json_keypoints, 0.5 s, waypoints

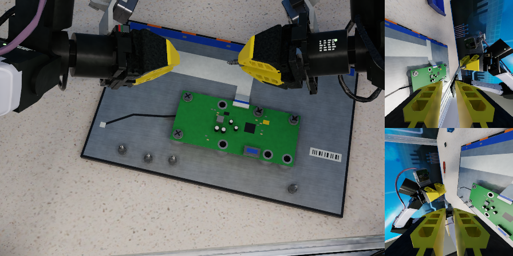R 292 -82 166, 19 90 -39, -11 -38 -92, 13. L 306 28 154, 8 -92 -37, -19 -38 90, 22. Camera -19 31 711, 37 -5 -93, -8 -100 2
{"right": {"points": [270.0, -190.0, 212.7, 294.1, -75.8, 180.5, 290.7, -88.1, 150.6]}, "left": {"points": [296.5, 139.2, 198.7, 301.7, 20.3, 172.7, 309.6, 36.3, 134.9]}}

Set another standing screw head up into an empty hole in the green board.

{"right": {"points": [200.4, -189.9, 228.0, 217.9, -127.8, 126.3, 212.8, -144.7, 117.0]}, "left": {"points": [209.9, 99.6, 191.5, 215.8, 15.0, 104.1, 238.7, 45.5, 86.2]}}
